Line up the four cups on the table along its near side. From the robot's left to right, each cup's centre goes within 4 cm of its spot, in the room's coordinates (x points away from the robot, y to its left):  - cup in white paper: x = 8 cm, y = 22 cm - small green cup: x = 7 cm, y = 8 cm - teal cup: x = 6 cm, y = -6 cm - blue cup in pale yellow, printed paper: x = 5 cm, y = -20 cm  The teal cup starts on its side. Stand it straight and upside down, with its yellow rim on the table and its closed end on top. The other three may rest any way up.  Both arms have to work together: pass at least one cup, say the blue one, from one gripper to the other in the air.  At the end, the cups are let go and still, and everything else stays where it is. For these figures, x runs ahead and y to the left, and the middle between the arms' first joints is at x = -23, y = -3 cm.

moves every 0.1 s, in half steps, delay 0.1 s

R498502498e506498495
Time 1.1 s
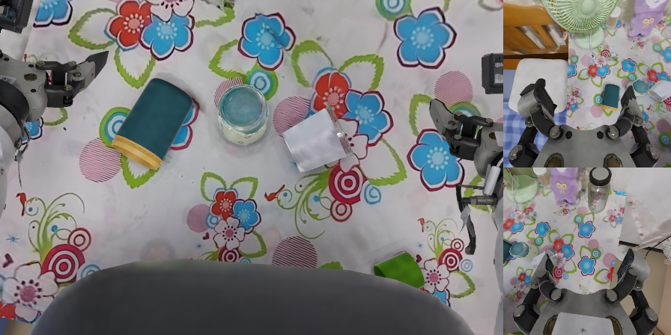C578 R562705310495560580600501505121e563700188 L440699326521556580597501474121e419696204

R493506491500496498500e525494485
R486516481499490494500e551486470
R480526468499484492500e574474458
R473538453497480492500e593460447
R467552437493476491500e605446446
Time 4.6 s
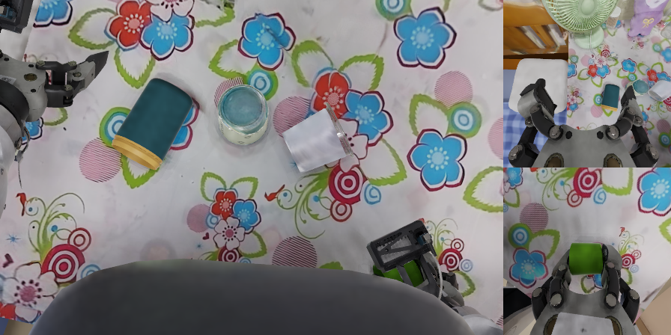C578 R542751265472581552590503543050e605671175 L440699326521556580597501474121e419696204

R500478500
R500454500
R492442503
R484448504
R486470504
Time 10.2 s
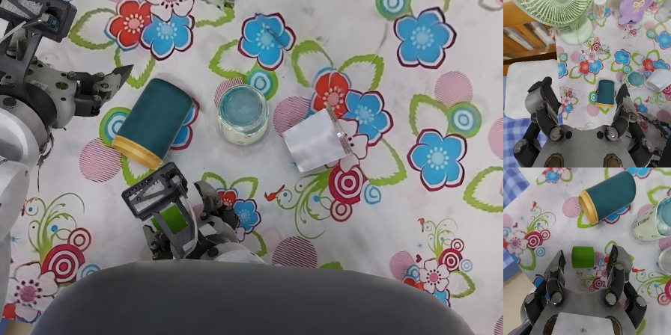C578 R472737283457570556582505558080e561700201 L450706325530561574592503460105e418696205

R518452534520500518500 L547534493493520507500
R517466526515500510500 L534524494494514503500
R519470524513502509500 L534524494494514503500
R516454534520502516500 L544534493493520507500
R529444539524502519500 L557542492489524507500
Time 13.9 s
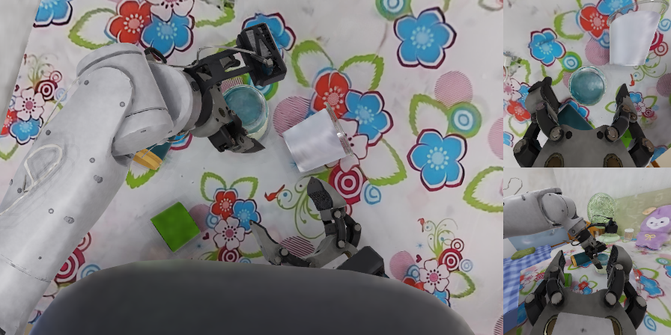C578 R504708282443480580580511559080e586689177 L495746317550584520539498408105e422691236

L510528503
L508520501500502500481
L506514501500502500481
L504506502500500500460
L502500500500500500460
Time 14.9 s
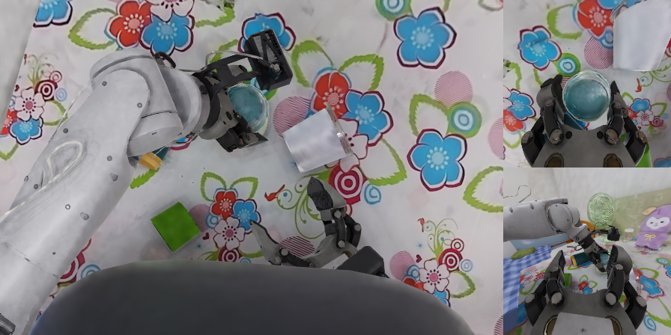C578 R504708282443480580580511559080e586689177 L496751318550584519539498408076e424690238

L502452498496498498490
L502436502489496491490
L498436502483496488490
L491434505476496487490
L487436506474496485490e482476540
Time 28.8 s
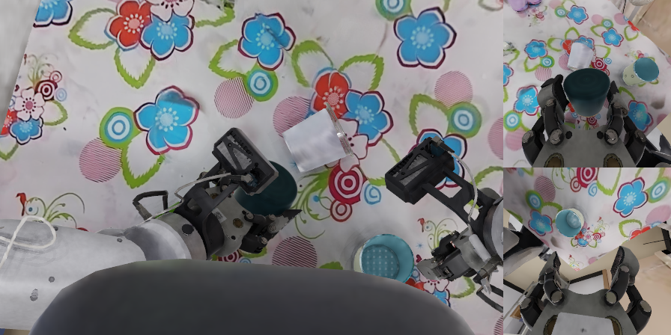C578 R553717271484599506574508567098e619640214 L505728286569552551563492423074e390660257

L517510452514506484490e498544462
L510520467514506484490
L509522477518506482490
L504530477515506486490
L502520484507504493490
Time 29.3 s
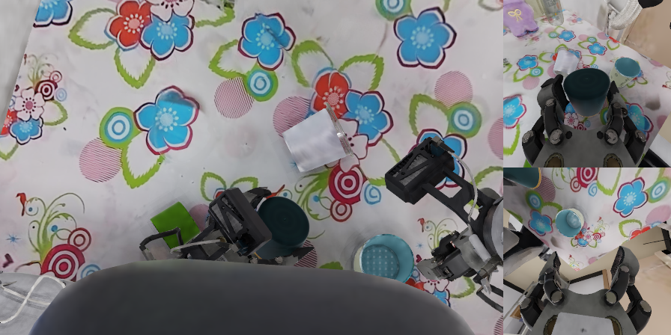C578 R553717271484599506574508567098e619640214 L509731278579531553557496418074e391669249

L499516494507502493490
L502514496511504491490
L498522496511504491490
L500518496509502491490
L498518498506502495490
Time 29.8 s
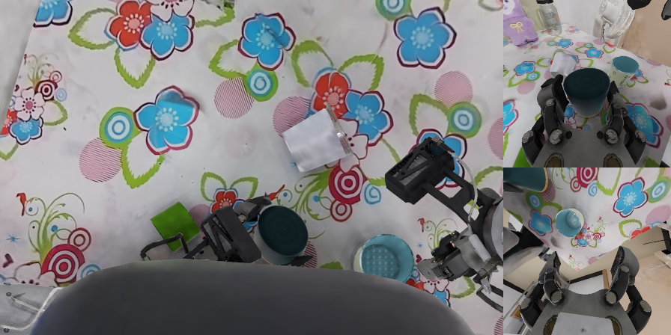C578 R553717271484599506574508567098e619640214 L509734277582520554555499416074e393673246

L500514498506502495490
L500510500504500498530e502512486
L500510496500500500530
L500506498498500500525
L498504498498500500507
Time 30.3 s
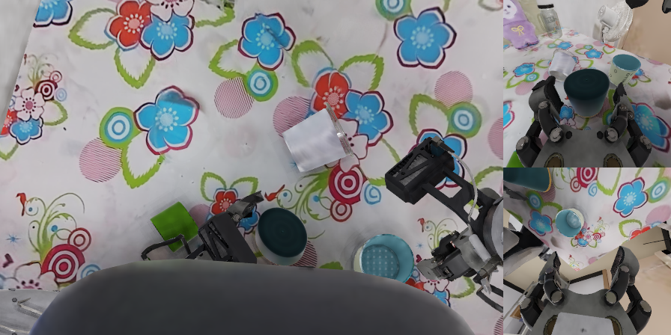C578 R553717271484599506574508567098e619640214 L509735277583517553554500416102e393675244

L498504498
L498504498
L498504498
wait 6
L487480493
L474462485
L489448511
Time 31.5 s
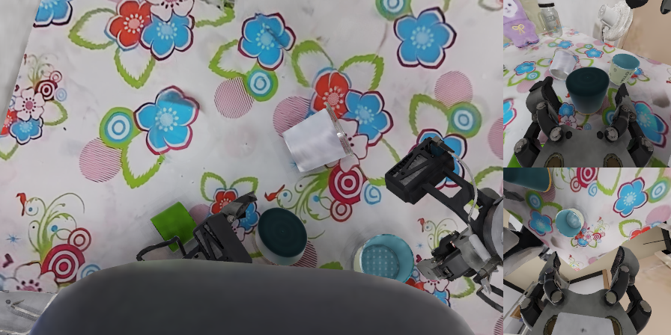C578 R553717271484599506574508567098e619640214 L506732276583517553554499416102e391673245

L508442539
L521444560499502506500
L525456562494506515500
L525466566490508519516
L522472570488508521516e508466537
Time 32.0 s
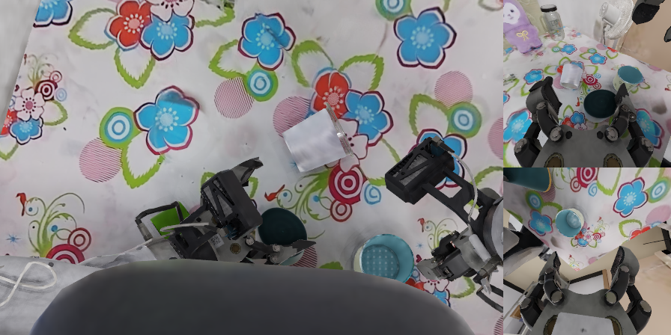C578 R553717271484599506574508567098e619640214 L510724288582529549552499414108e389665251

L515492567489506523510e511474531
L509504559492506519500
L505510544494504515500
L500514536494504515500
L503514526492506515500
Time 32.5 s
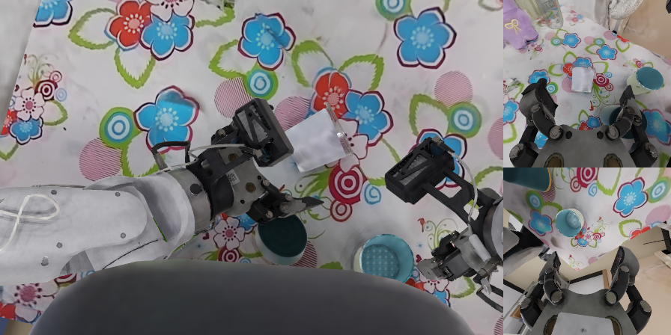C578 R553717271484599506574508567098e619640214 L512726299578548540547498412118e392659258

L499512526494504515500
L502506518497502510500
L502506514495504511500
L501508510493504513500
L500506516493504513500
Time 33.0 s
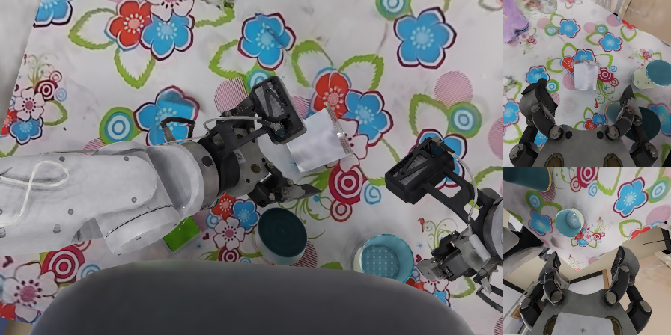C578 R553717271484599506574508567098e619640214 L511730303573559535544498410118e395657263

L501504512493504511500
L500502514493504513500
L501504510494504515500
L503500510497502508500
L504498504
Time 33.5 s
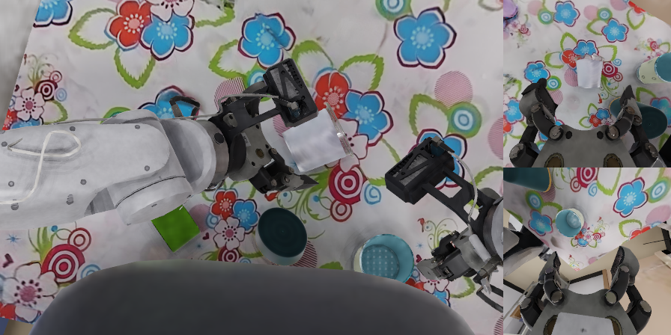C578 R553717271484599506574508567098e619640214 L511732305567568528542497409118e399654266

hold
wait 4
L510514501500502502500
L520528502
L522538502500506500500
L520544502500506500500
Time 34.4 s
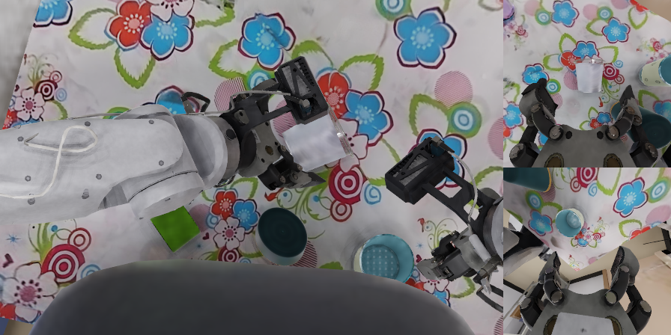C578 R553717271484599506574508567098e619640214 L515736306568569527539497408118e403656267

L515546506500504500500
L516544502500506500500
L514544502
L516542502500504500500
L514538500
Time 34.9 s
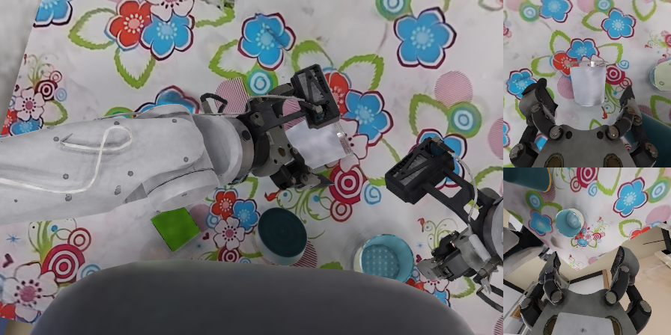C578 R553717271484599506574508567098e619640214 L519746308569569524536497407118e410661267

L510532503
L508522501500500500471
L506516499500500500471
L504510498500500500460e503514492
L502504496500500500460e499510492
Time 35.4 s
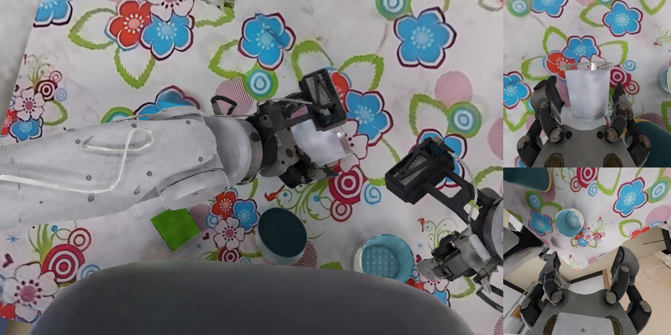C578 R553717271484599506574508567098e619640214 L521751308568569524535498406082e414663267

L500502498498500500460
L498502498500500500460
L498502500500500500460
L500500498500500500460
L500482498
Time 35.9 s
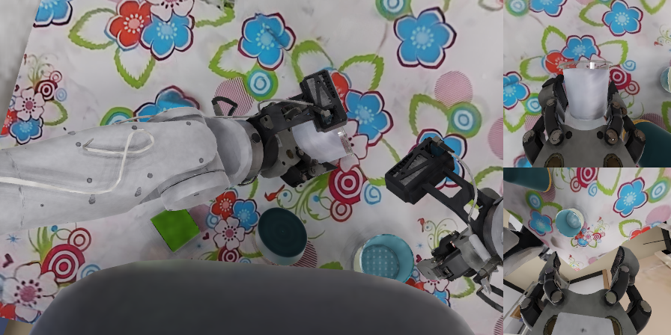C578 R553717271484599506574508567098e619640214 L521751308568569524535498407071e414664266

L500464498
L500452502
L498450500
L488460499
L480468498
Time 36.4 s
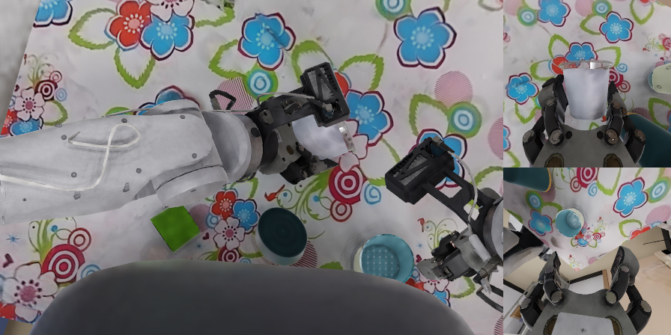C578 R553717271484599506574508567098e619640214 L520741308568569524535498406071e410660267

L484484498
L496492498
hold
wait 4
L480498498
L462496498
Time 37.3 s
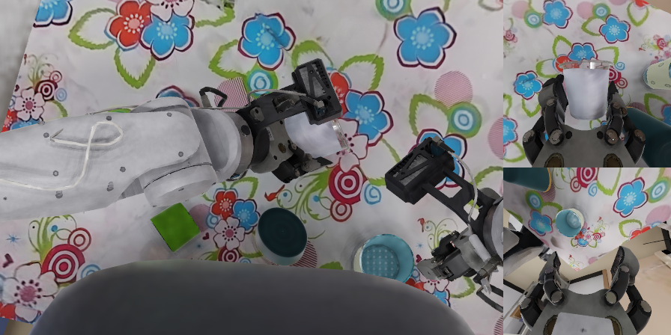C578 R553717271484599506574508567098e619640214 L516739307568569524535497407071e405658267

L443496498500498500490
L435496495
L431496494500498500490
L431494496
L433494493500498500490
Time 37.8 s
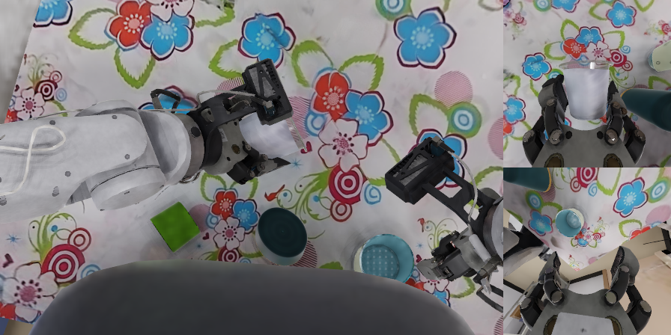C578 R553717271484599506574508567098e619640214 L501738307568569525537497407071e393654262

L431494494e446492464
L432496489500496500490e447492460
L430498490
L432500485
L432502483500498500490
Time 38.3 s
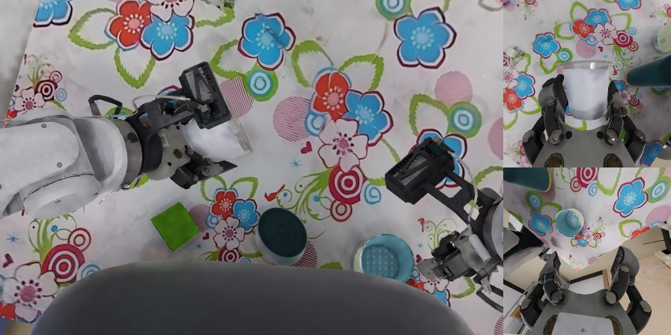C578 R553717271484599506574508567098e619640214 L483736305568569527539498408071e381650254

L431506479
L433506477498498500490
L433508477
L435508473
L434512471e469488455
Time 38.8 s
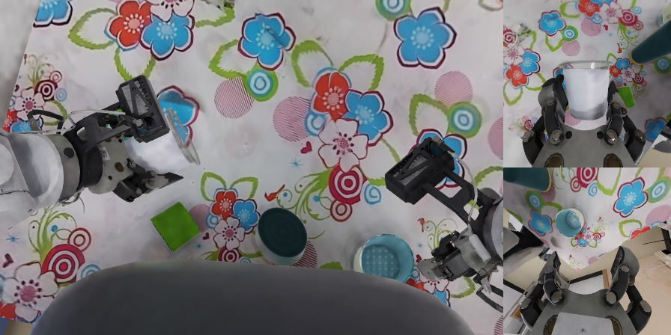C578 R553717271484599506574508567098e619640214 L466737300567569528541497409071e371645245

L436512469e471488455
L438512469
L438514469
L438518467
L438520465
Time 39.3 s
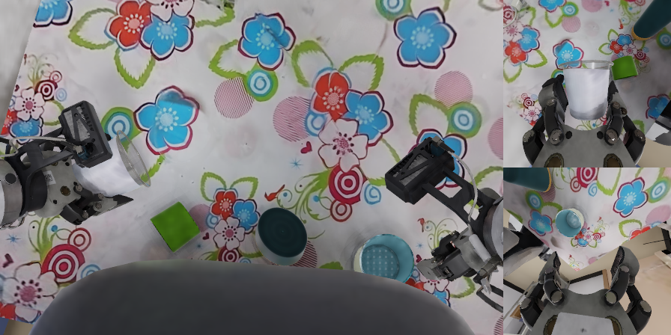C578 R553717271484599506574508567098e619640214 L451739293567568528541497409071e365641235

L438522469
L445522472
L459520478
L472522483
L480524486
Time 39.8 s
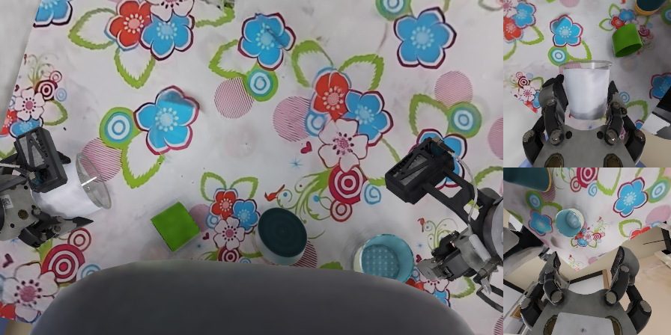C578 R553717271484599506574508567098e619640214 L440743288567568528541497409071e363638231

L483526488
L491518491
L495516494
L500516496
L500518496
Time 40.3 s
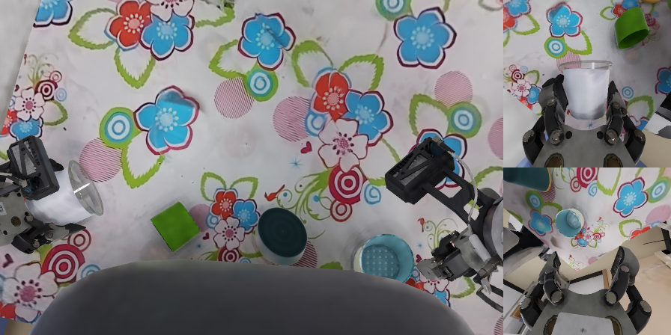C578 R553717271484599506574508567098e619640214 L438747287567569528541497409071e363640231

L500516496
L500514496
L500514496
L500512496500500500532
L500510496500500500532
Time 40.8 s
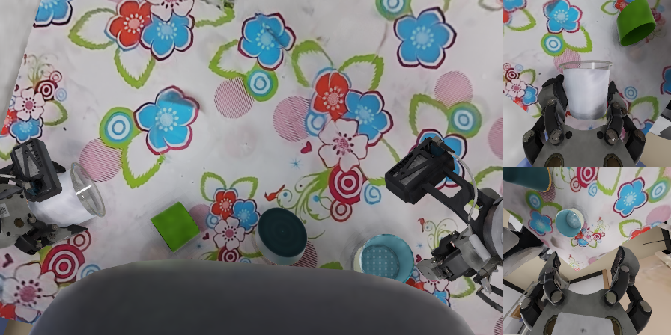C578 R553717271484599506574508567098e619640214 L438750287567569528541497409075e364641232

L500506496500500500527
L500504496500500500508
L500504496
L502504496
L500502496
L500502496
L500502496
L500502496
L500502496
L500502496
hold
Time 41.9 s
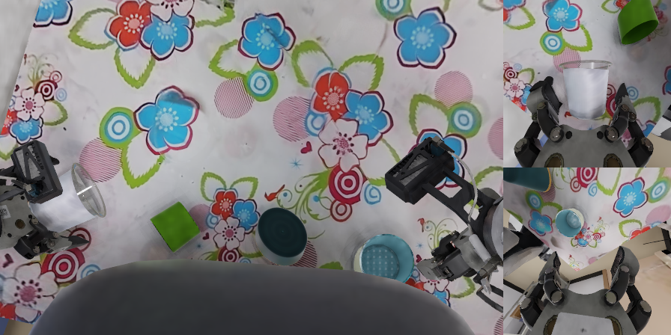C578 R553717271484599506574508567098e619640214 L438751287567569529541498409102e364641232

hold
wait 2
L491476495
L481452492
L480432504
L485422514
